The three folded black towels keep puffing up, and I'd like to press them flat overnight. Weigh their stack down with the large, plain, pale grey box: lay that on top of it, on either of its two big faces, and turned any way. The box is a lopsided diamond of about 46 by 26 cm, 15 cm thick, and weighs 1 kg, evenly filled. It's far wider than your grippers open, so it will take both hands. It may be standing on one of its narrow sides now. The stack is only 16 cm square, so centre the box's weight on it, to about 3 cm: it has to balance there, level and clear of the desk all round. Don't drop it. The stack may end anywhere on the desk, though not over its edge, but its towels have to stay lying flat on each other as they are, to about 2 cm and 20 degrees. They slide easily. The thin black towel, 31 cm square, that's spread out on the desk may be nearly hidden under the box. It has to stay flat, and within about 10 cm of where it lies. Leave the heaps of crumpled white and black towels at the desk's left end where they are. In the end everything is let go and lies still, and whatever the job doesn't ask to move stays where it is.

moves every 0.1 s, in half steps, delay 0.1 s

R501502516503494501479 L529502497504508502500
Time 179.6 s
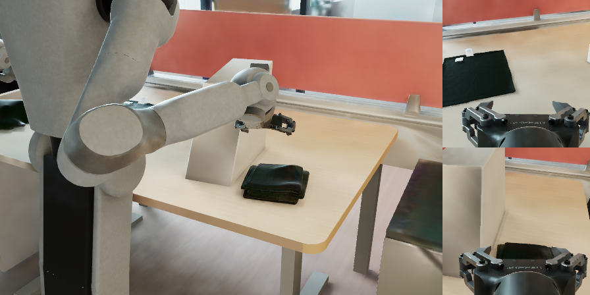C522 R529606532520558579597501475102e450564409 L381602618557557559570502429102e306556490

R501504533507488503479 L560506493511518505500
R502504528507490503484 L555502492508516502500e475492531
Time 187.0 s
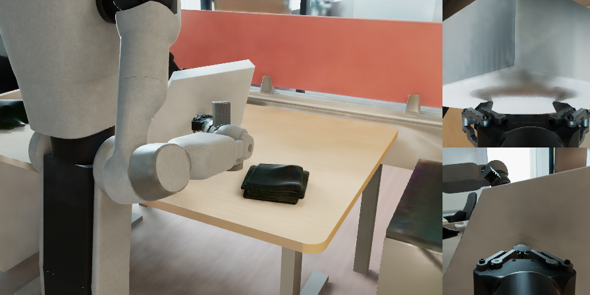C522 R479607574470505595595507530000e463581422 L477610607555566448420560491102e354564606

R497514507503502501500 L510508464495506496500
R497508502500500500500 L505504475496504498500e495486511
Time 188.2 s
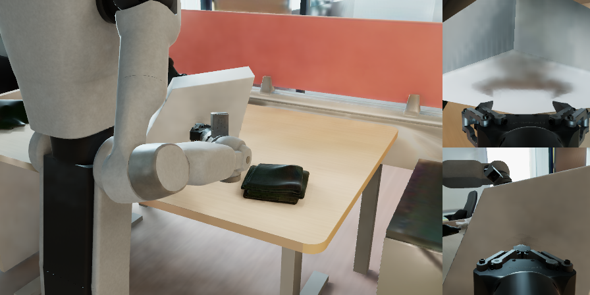C522 R479611572470504595595507530000e463580421 L476612609555565448421560491102e353559609

R504502495 L499500506
R503500498
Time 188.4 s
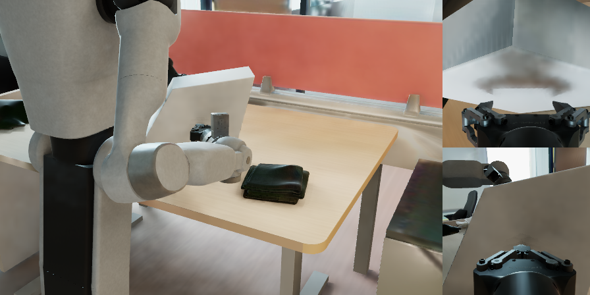C522 R479611571470505595595507530000e463580421 L476612610555565448421560490102e353559609

R504500499
R503500498
R503500498
hold
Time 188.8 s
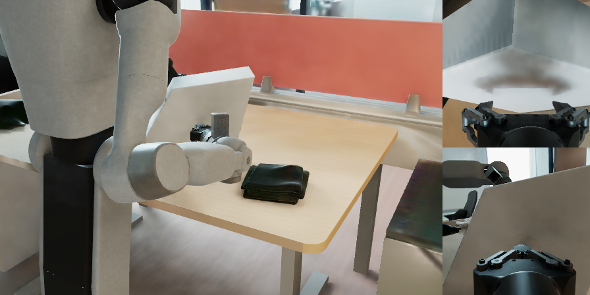C522 R479611571470505595595507530000e463579421 L476612610556565448421560490102e353559609

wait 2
R528504491498494497500 L492482513503500498500
R555510482497490492500 L483464526507500496500
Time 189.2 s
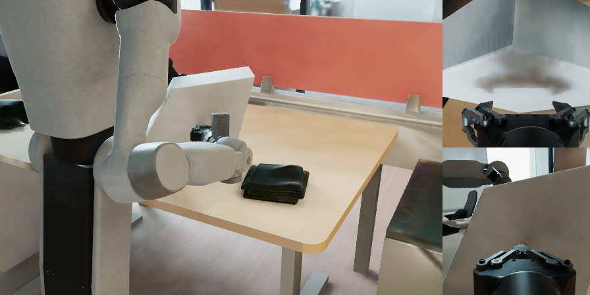C522 R480611570468505595595507532000e466579421 L476611610556565449421560490102e352558609

R562512485498492489500 L483462526506500494500
R560510486499490488500 L483460518506500494500
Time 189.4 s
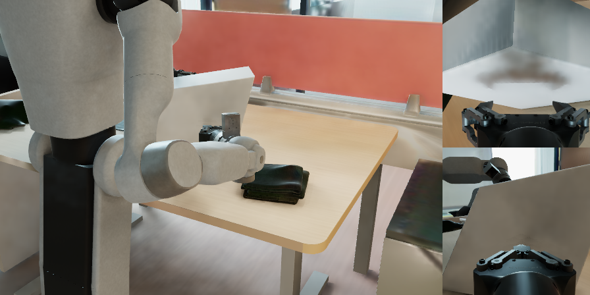C522 R487612568465507594594504534000e471579421 L474607614557565450422562492102e350557610

R565508485499486488500 L476458518506500494500
R579510485498486487500 L475448524507500493500
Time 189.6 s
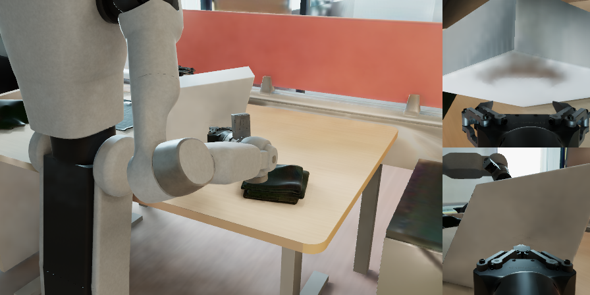C522 R492613567461508592592500540000e477579422 L471604615559565451423564492102e347555610

R555508492499492491500 L484464516504500495500
R555508497498488489500 L480462506506500494500
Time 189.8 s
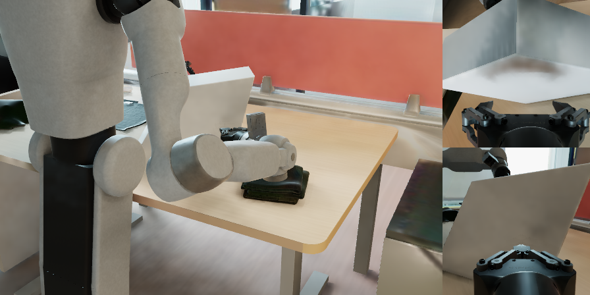C522 R499614565456510589590497544000e484579424 L469599618560565453425566494102e343553610

R561506498498482487500 L468456502506500491500e451474495
R582504500498482482500 L463446506509498489500e442470493
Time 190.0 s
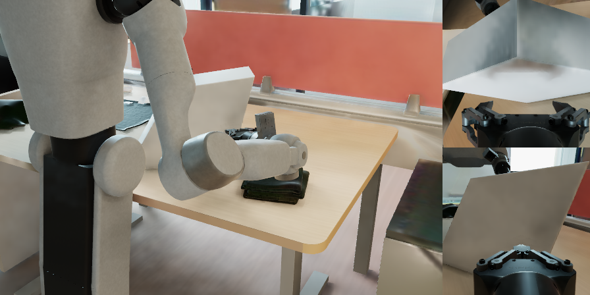C522 R504614565452512587587494549000e490579427 L466595618562564454427568494102e340551610

R576506509499478481500 L458450492511500488500
R570506518498472479500 L454450475511500488500
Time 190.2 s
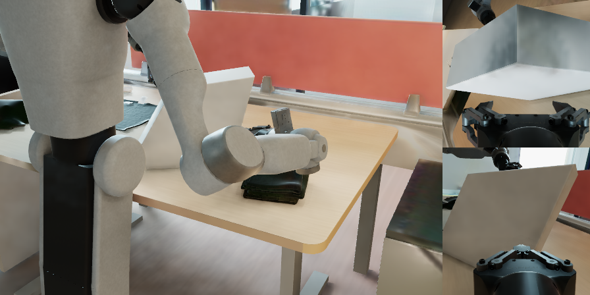C522 R511614565446516583582488556000e499579432 L462590619565563457430571496102e333548608

R550504517497482485500 L467468476507500493500
R541506528499482484500 L470478462509502492500
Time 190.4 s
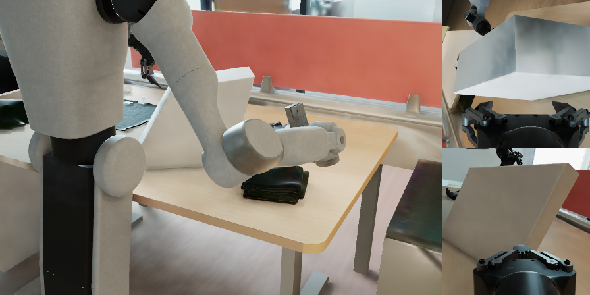C522 R517614567441520579577484562000e506578438 L458586617567562460432573498102e326546606

R527516537497474481500e581480571 L461484449511500488500
R528506534500482486500e572470550 L469490461509502492500
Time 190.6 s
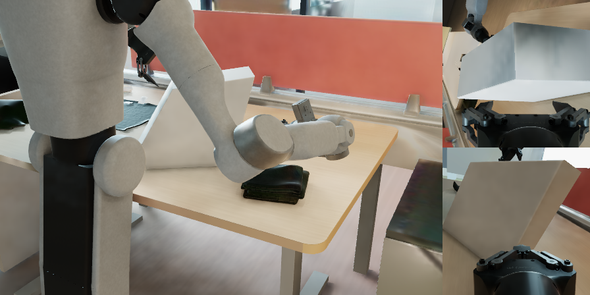C522 R518616570436524573570479569000e513577443 L454585613570560462435576500102e321544603

R516512535498484487500 L478502450506502491500e456498467
R500528546496478483500 L475512442509500489500e444490456
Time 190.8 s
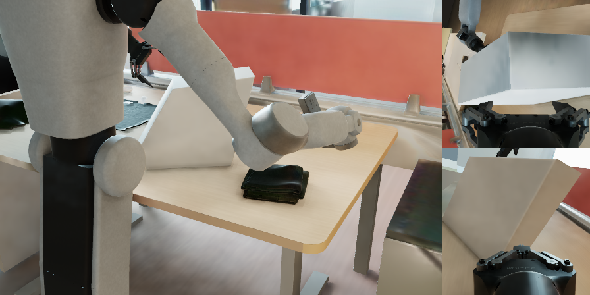C522 R521617572433528569565477572000e519575450 L452584610572559464438578502102e314542598

R499516549500480486500e542490570 L473516441507500493500
R493520550501482487500e538486564 L483518442506502491500
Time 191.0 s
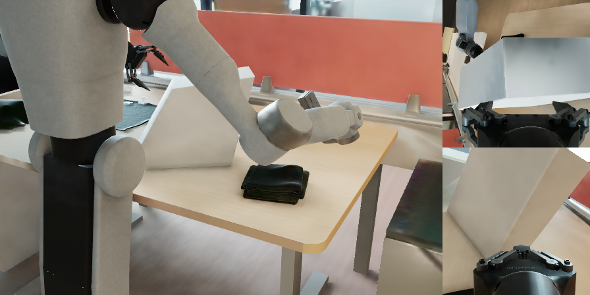C522 R520618578429531564558473577000e522575456 L449587604574558466439579504102e309541595

R486536548497482485500 L485532442506500491500
R480532552498482487500 L484540436506502494500
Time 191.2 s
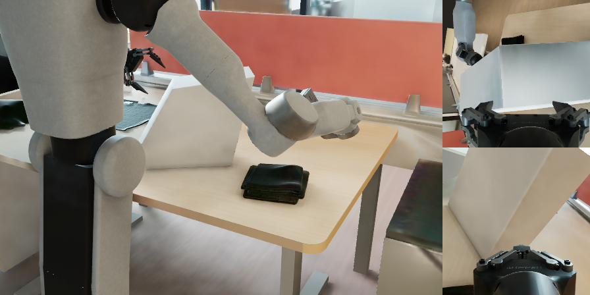C522 R519622582428536559551471581000e525574463 L447590599576556468442581506102e305539591

R482520538499488491500 L490524453504502495500
R487520531498490494500e520484537 L495520467502500496500
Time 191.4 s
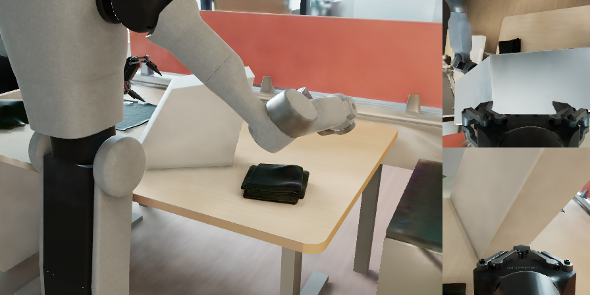C522 R517624586426539555546469583000e526574469 L446593594577555468444582508102e303537589

R485522524498492494500e524480532 L497522473503500498500
R486522522498492494500 L497524471503500498500
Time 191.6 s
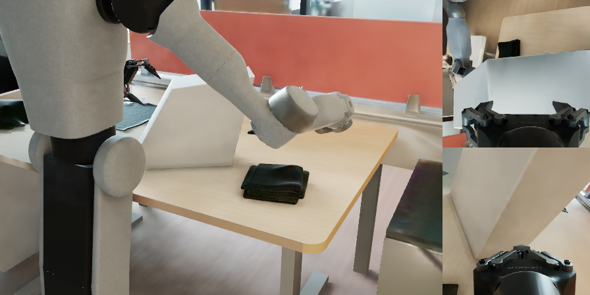C522 R516626589425540553543469585000e528573472 L446595592578555469445583509102e302536588

R489518517499494496500 L498520475
R489514517501496497500 L498516479501502497500
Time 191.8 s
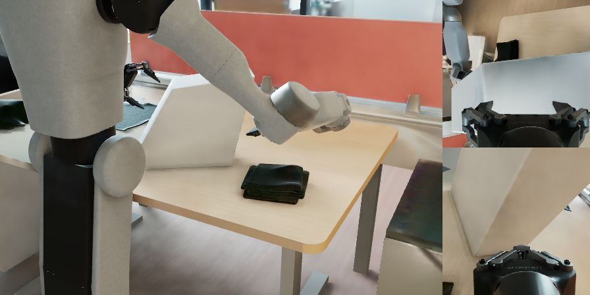C522 R515628591425542551540468586000e528573475 L446597589578554470446583510102e301536587

R489514512499496498500e513486516 L500512486
R492510510499496498500e517482515 L498512487
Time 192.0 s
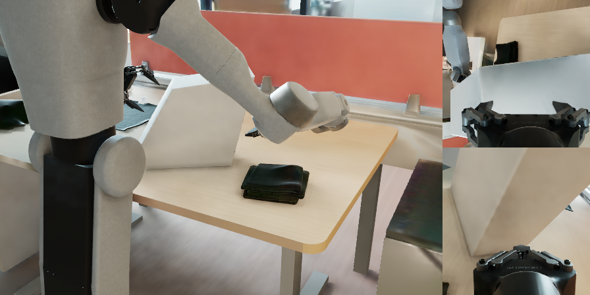C522 R514629592424542551540468586000e529572476 L446598588578554470446584510102e301536587

R497510507 L499510488
R498508508499498496500 L499510488502500499500
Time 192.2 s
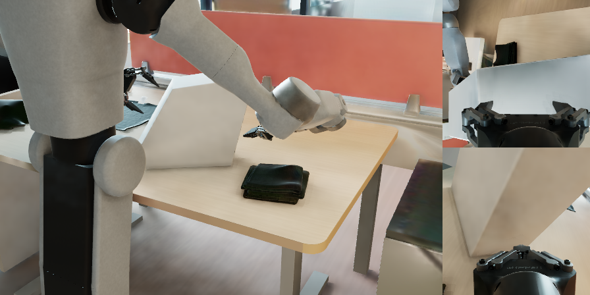C522 R514630592424543549538468587000e530571477 L446599588578554470446584510102e301536587

R492508510 L499510488
R491506511499496498500 L498508487
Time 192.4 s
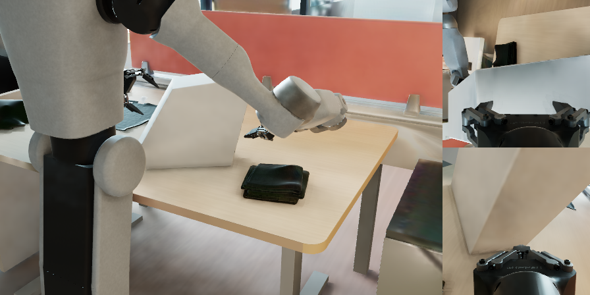C522 R514631593425544549538467587000e530571478 L446600587579554470447584511102e301536587

R493504507e509490511 L500504493
R496502505e509488503 L499502496
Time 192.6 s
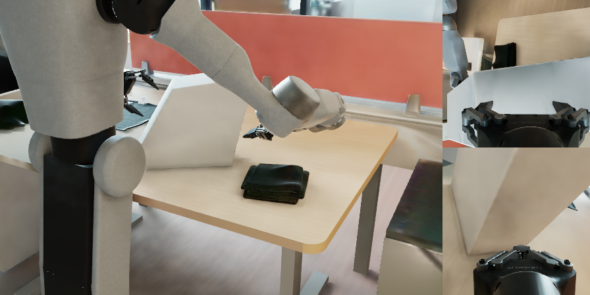C522 R513631594424544548536468587000e531570480 L446600586579554470447584511102e301536587

R499504498
hold
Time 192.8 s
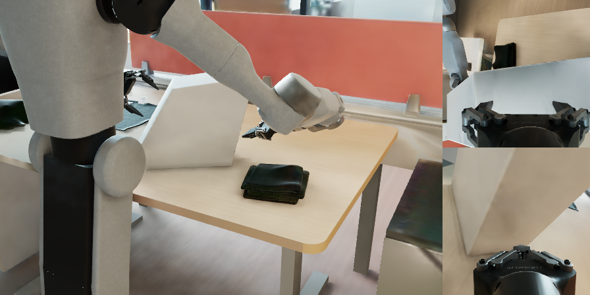C522 R513631594424544548536468588000e531570480 L446600586579554470447584511102e301536587

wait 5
R481494496 L519512499
R460488491498502501500 L538524499
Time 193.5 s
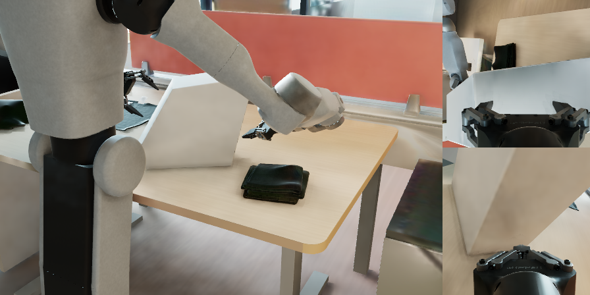C522 R512630594424544548537468587000e531570478 L447601585579554470447584511102e302539587

R450488490499500503500 L536516503499498498500
R453486495502496503500 L523504509
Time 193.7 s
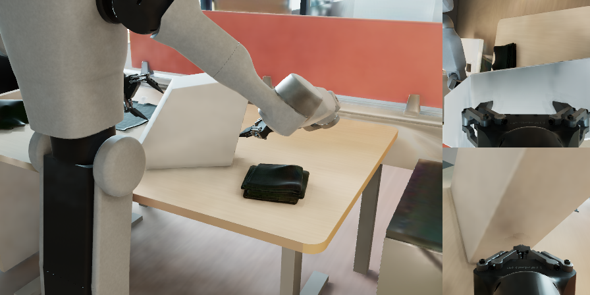C522 R507629593424544548538469587000e531570476 L451603585579553469447584510102e304543588

R456480506504492507500 L516494509499498496500
R446472512507490507500 L517486508500498493500
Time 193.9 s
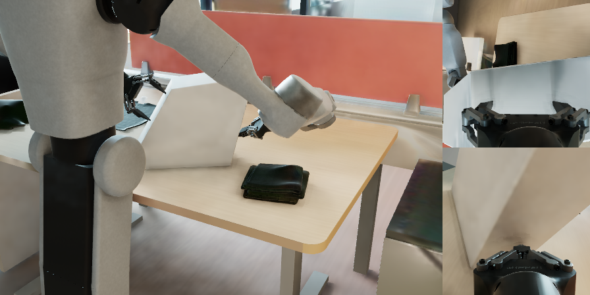C522 R506629593424544548537469587000e531570475 L452603585579553470447584511102e305544588

R450454512507490507500 L517466508500498493500
R455434511507492507500 L516448506498498494500
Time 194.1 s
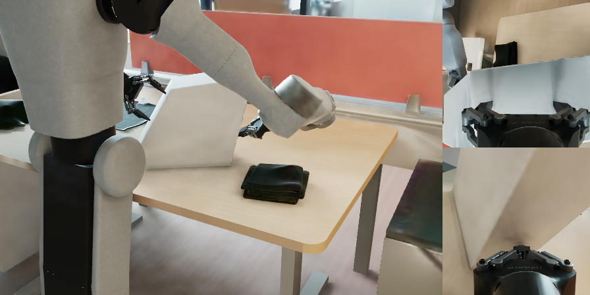C522 R506628593424544548537469588000e531569474 L452602585579553469447585510102e305544588

R463410506507492507500e520474487 L519422507497498495500
R467396498507494507500e524466479 L522410504497498495500
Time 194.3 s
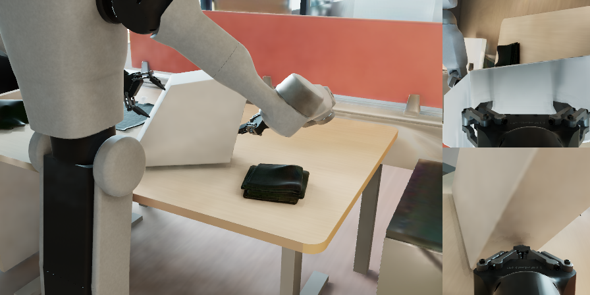C522 R506623592424544548538470588000e533567473 L452597584579552468447585508102e305543588

R478388481504496509500 L532402500489496495500
R485384467501498509500 L535398495481496496500
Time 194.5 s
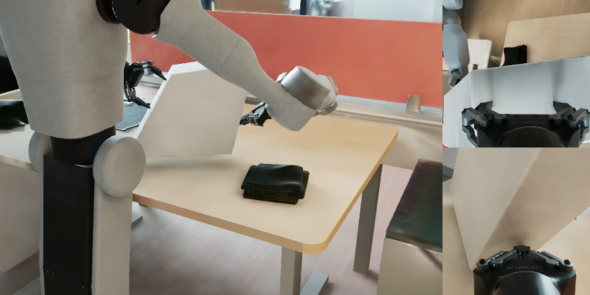C522 R508613589424544549540472587000e536562468 L454587583579550465447585502102e306542590

R495390450498500508500 L548406492474496498500
R505400439497504509500 L554418488468496500500
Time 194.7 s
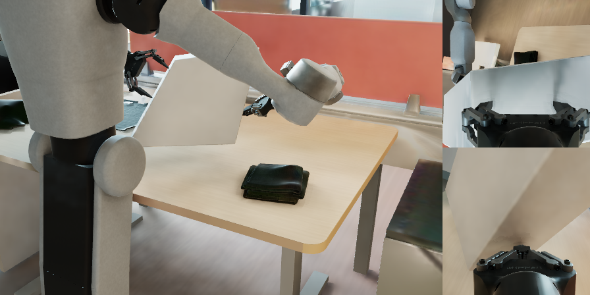C522 R511606586426544550543474587000e537557463 L457580581579548462447585496102e308544592

R504422437495504511500 L554442488468496500500
R499438445496502508500 L550464493471496500500
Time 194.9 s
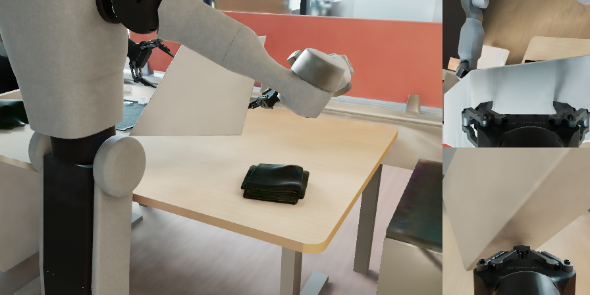C522 R517600577428545552548479585000e539550454 L463573578579543456446583484102e314548595

R491452458497500507500e508450461 L540478495475496502500
R493454457497500507500e505448461 L542482491475496502500
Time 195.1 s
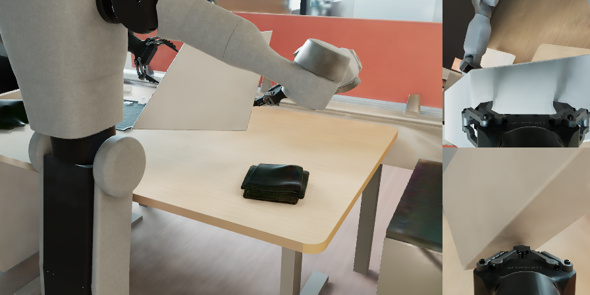C522 R519598573429547553550481585000e539546451 L466571577579540454446581478102e317550597

R497456452497502507500 L546486486471496503500
R492458462500500507500 L540490485475498502500e542542505
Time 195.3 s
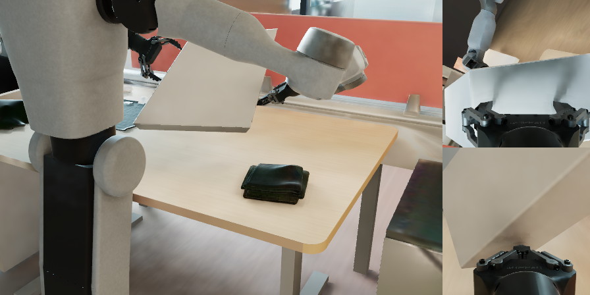C522 R523597568431549553553484584000e540540447 L469570576579537451444577470102e321554598

R494462466499500506500 L542496487475498502500e544544502
R499462460497502507500 L548498482471498503500
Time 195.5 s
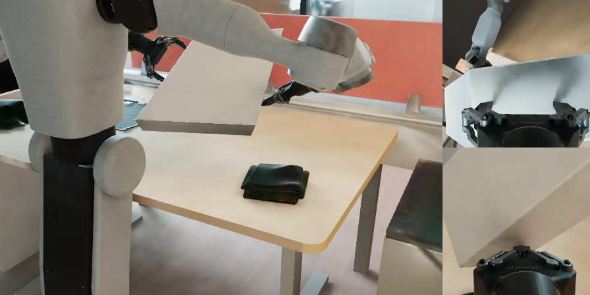C522 R526596563432550553555486583000e539535443 L473570574578534448443574464102e326558598

R494462466499502506500 L542500484475498502500
R494468466499502506500 L541508482476498504500
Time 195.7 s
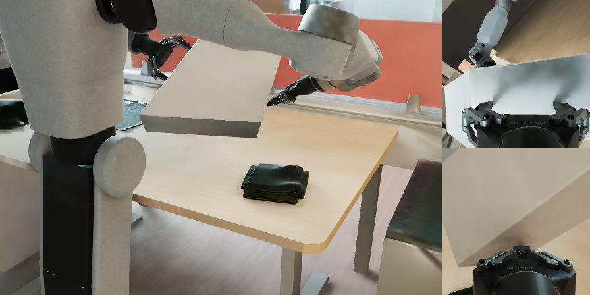C522 R529595558434552554558489581000e539530440 L477570572578530445443570457102e329561599

R500470461498502504500 L547510476470498506500
R496472469 L541508475473500503500
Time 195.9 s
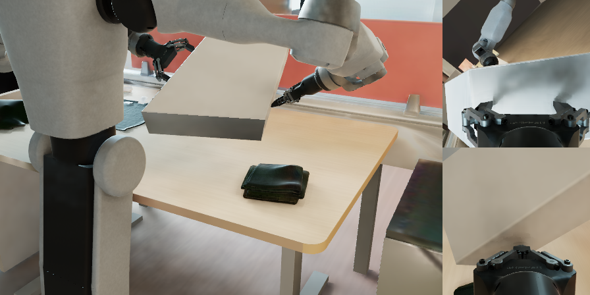C522 R533594553436555554560491579000e538524437 L481572571578527443441564450102e333564599

R494476470499500503500 L540514473475500502500
R503480462498504504500 L548520468470500506500
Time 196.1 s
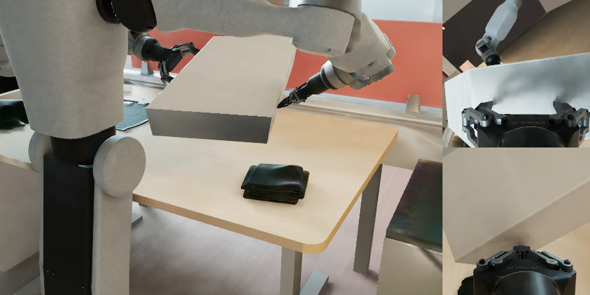C522 R536593549438556554562492578000e538519435 L484573569578524442441559445102e337567598

R500482471498502504500 L544516468473502503500
R498486475498502504500 L544520468473502503500e549544479
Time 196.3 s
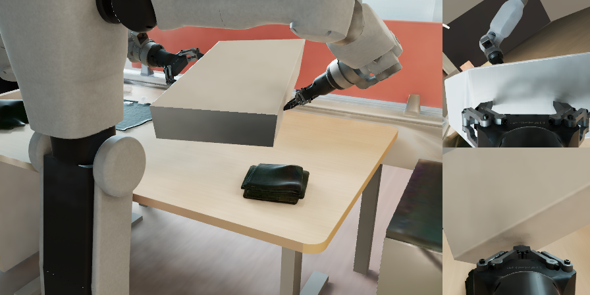C522 R540594542441560554564495576000e537513433 L489576566577519439439551439102e342571597

R503490469497502502500 L550528464470502506500e556550472
R501488476 L546522464473502503500
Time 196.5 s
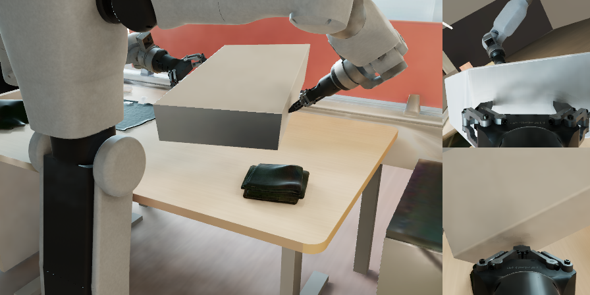C522 R543595538443563553566496575000e536510432 L492579564576516437438545436102e345574595

R499492484501500504500 L544526466476502504500
R501500480499502503500 L547532459473504503500
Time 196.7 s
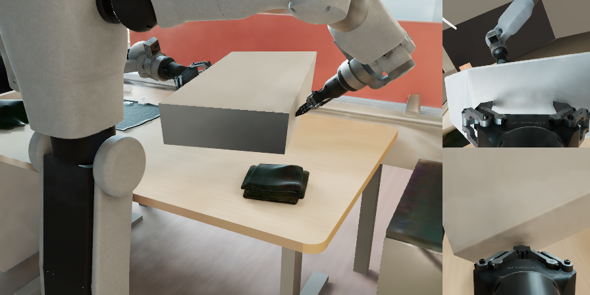C522 R546595535445564553567497574000e535507432 L495582562576513436437539433102e350578593

R503504476498502501500 L548534453473504503500
R499508481499500503500 L548538456476504504500
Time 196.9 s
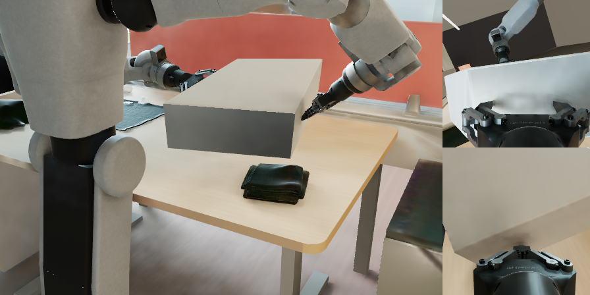C522 R550598530447567552569498573000e535505431 L500586559575508435436531430102e354581591

R500516486501498504500 L548540456476504504500
R502522484499498503500 L549542451476504504500
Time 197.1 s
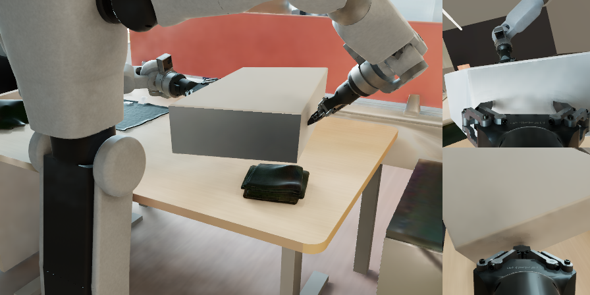C522 R554601525449570551570499571000e535504431 L504593556575505433434523428102e360584588

R487512499e504502507 L534522461484504501500
R483520507506496506500e507512507 L530522466489504498500e537522473
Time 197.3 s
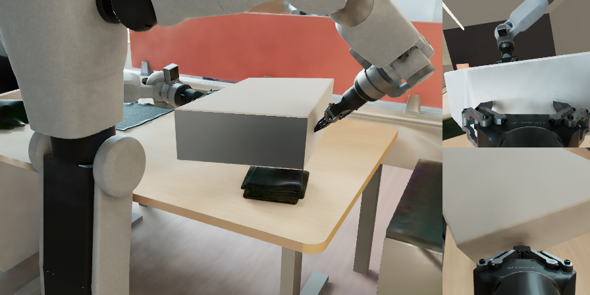C522 R556604522450571549570500571000e535504432 L507598554574503433434519428102e363586586

R487530506506496506500 L535528462488504496500
R489534505505498504500 L537532461487502499500
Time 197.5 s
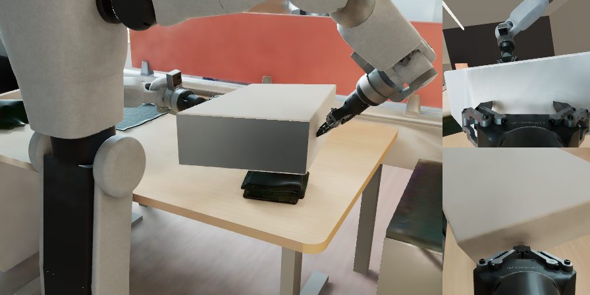C522 R558607521451572549571500571000e536505432 L508601552574501432433517428102e365587584

R482540512506496506500 L530534466492502498500
R478546517507496507500 L527532468497502495500
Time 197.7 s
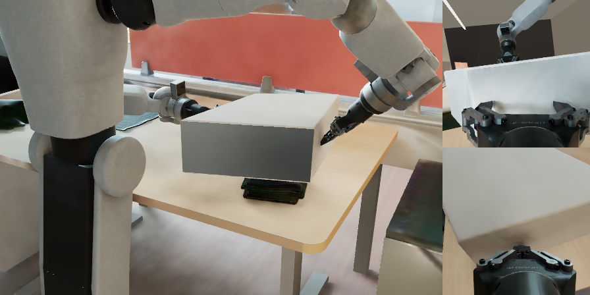C522 R560611519452573549571500570000e536508433 L510606551574501433433515427102e368589581

R471544522508496509500 L522526471497502495500
R466530525510494508500 L519514475497502495500
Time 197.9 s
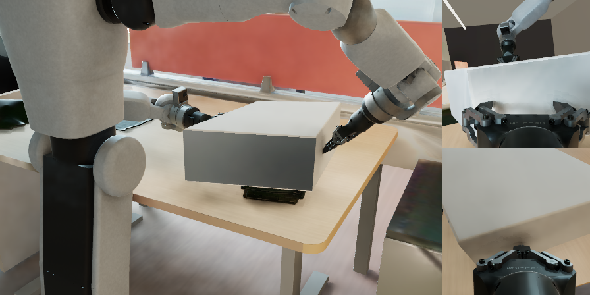C522 R561617518452573549571500570000e537512433 L511612550574501433433515427102e370590580

R473514521507496507500 L511506483498502497500
R478506514503498505500 L504504488497502499500
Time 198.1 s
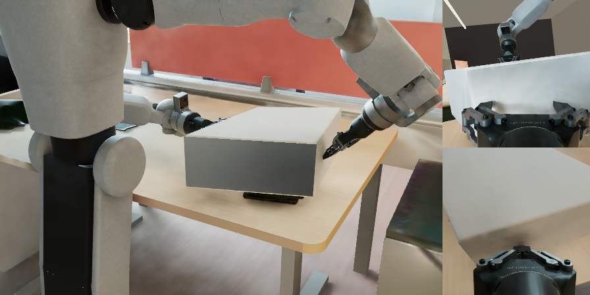C522 R561619518452573549571500570000e537514434 L511615550574501433433515427102e371590580

R480500513503498505500 L502496489e503494512
R487498509502498503500 L501492494499502498500e500492514
